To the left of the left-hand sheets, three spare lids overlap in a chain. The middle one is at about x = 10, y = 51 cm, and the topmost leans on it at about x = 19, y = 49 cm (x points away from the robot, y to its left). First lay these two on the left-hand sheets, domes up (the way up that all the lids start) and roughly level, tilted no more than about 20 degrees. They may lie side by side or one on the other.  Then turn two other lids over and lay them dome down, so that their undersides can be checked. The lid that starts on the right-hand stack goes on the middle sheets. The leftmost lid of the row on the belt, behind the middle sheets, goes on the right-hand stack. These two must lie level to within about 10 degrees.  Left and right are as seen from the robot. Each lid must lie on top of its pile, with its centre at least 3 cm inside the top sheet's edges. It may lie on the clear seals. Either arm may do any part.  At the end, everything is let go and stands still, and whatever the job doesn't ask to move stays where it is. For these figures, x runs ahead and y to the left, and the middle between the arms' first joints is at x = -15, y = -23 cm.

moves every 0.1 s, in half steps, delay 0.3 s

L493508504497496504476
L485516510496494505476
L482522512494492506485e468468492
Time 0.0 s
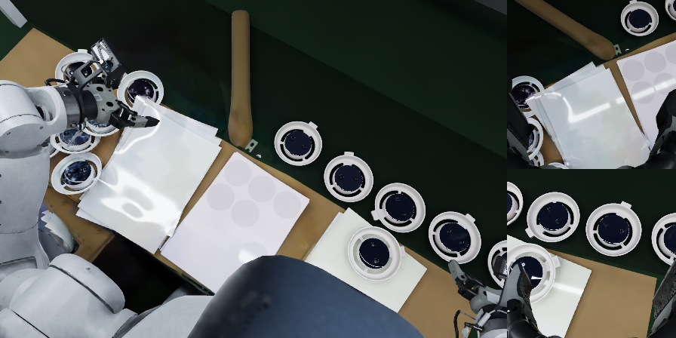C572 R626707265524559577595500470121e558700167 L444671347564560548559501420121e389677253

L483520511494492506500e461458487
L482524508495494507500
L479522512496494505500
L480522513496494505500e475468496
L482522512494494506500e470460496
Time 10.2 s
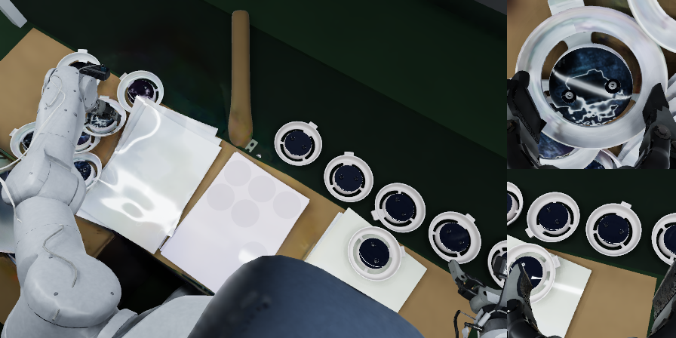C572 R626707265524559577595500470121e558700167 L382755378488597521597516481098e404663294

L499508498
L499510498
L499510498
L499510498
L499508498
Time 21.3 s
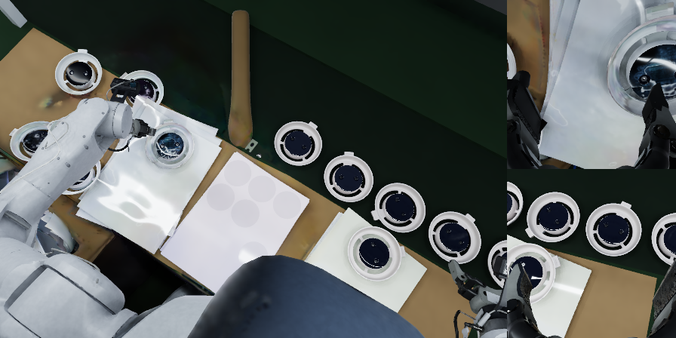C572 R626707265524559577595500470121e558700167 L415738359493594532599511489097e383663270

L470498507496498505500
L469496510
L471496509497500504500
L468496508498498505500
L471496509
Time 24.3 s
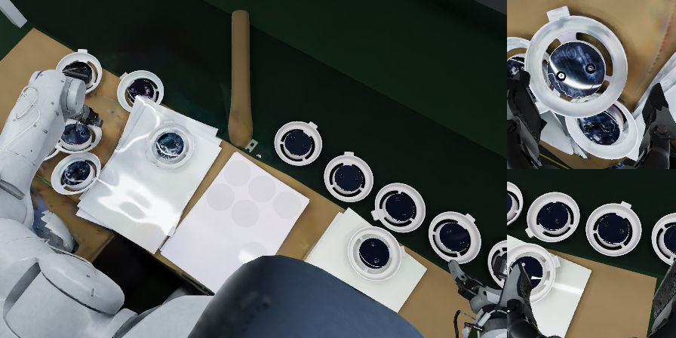C572 R626707265524559577595500470121e558700167 L375741366475595518596527489097e385656280

L484504504499498503500
L492502502
L494504501
L496508500499500503500
L495510498
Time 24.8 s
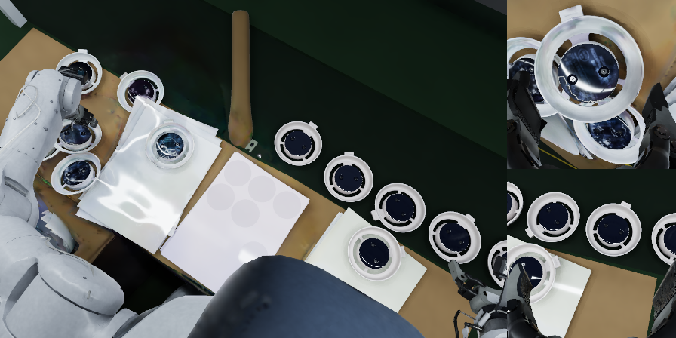C572 R626707265524559577595500470121e558700167 L370742367473595516595529489097e387657282

L497508499
L495508498
L496508500498500501500
L495508498
L497506499
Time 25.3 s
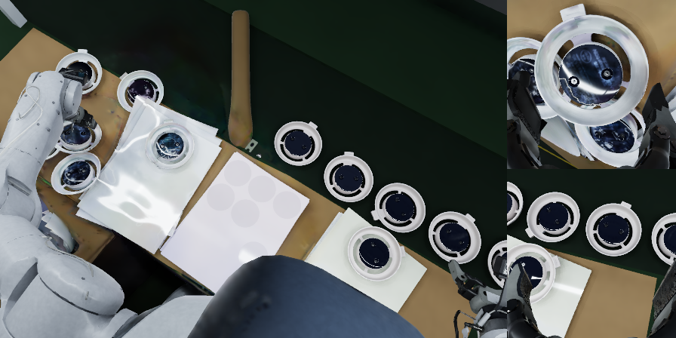C572 R626707265524559577595500470121e558700167 L369744366471595516595530489097e387658282

L496508500499500503500
L495508498
L497508499
L496508500
L495508498498500501500
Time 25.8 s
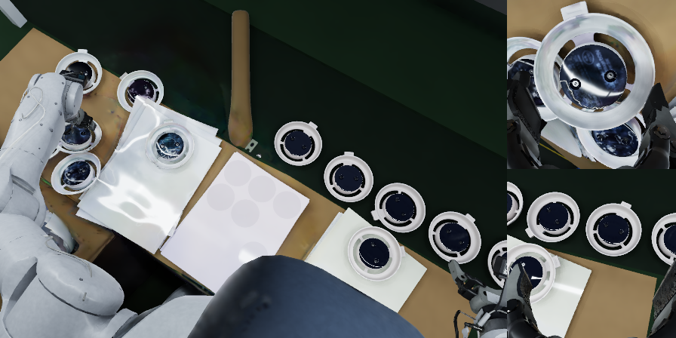C572 R626707265524559577595500470121e558700167 L367747366470594514594532489097e389659283

L497504499
hold
hold
hold
hold
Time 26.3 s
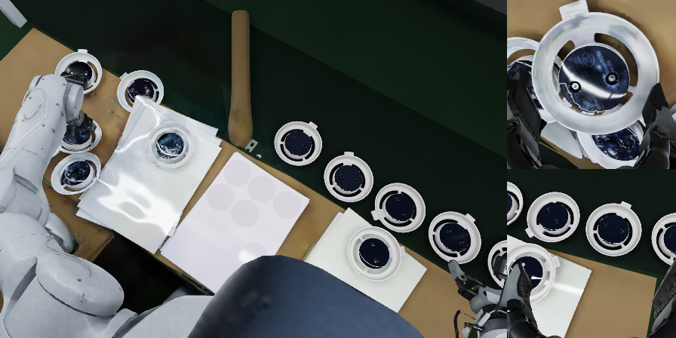C572 R626707265524559577595500470121e558700167 L366748365470594514594532488097e390660283

L496508497501498497500
L495516496500496496500
L496518493499496494500
L498514496501498493500
L495514496501498493500
L495512496
L498510496
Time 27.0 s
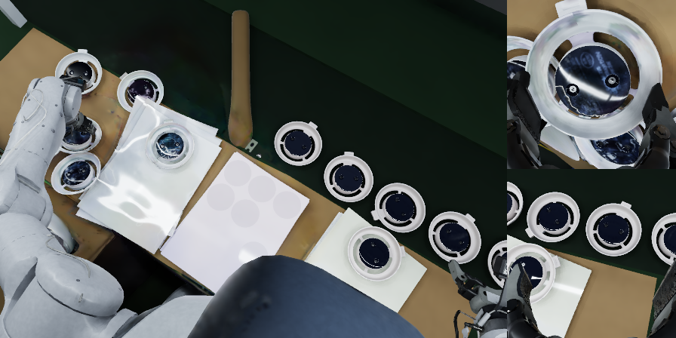C572 R626707265524559577595500470121e558700167 L366751364472595513595529490097e391661284

L500508500
L499508498
L499508498
L498510496
L496510497
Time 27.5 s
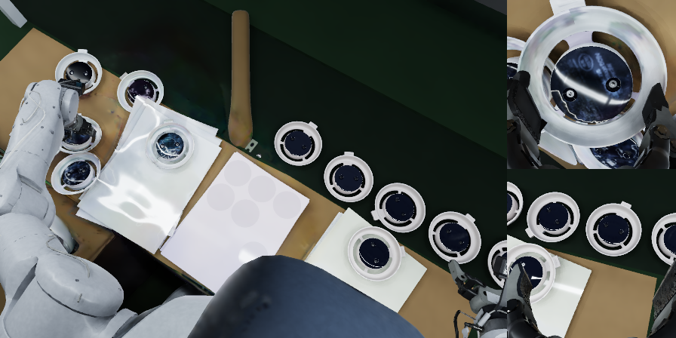C572 R626707265524559577595500470121e558700167 L365754363475596513596527491097e391662284

L496510497
L496508497
L498508496
L499510498
L498510496
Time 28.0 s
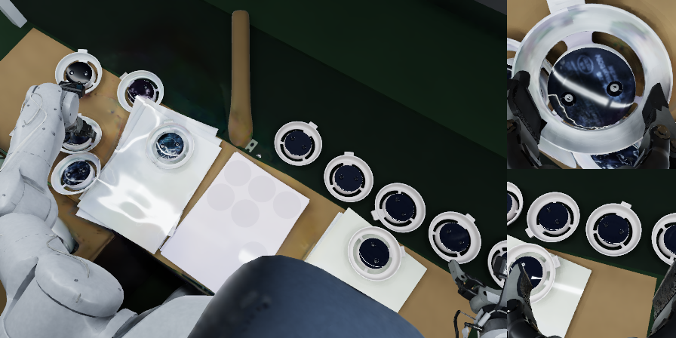C572 R626707265524559577595500470121e558700167 L364756363475596513596527491097e392663284

L498510496
L497506499
hold
hold
hold
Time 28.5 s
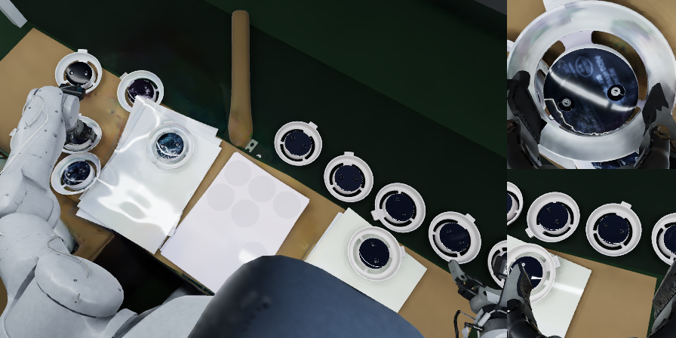C572 R626707265524559577595500470121e558700167 L363758362475596513596527491097e393664284

hold
R490506503496500502476 L500500500501500497460
R481514506492500502476 L500498500501500497460
R483508507496500500484 L498498501500498500463
R484508509496498502500 L498498501500500500463
